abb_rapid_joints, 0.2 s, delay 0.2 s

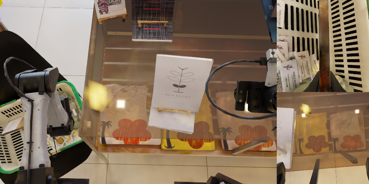R joints -24 63 64 -64 -10 -21, 243 -305 217, 47 -2 -88, -1 -100 2, 97. L joints 9 175 56 60 -39 -106, 300 385 -265, 30 69 -66, 70 32 64, 9. Camera 6 -12 792, 37 0 -93, 3 -100 1
T_ROB_R: MoveAbsJ [-23.6,63.4,64.4,-64.4,-9.7,-20.9], vmax, fine, tool0;
T_ROB_R: g_MoveTo 97.2;
T_ROB_L: MoveAbsJ [8.6,175.1,55.9,60.5,-39.4,-105.5], vmax, fine, tool0;
T_ROB_L: g_MoveTo 9.1;

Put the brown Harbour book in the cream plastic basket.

T_ROB_R: g_MoveTo 98.2;
T_ROB_L: MoveAbsJ [8.2,177.4,56.4,60.9,-38.9,-106.6], vmax, fine, tool0;
T_ROB_L: g_MoveTo 22.2;
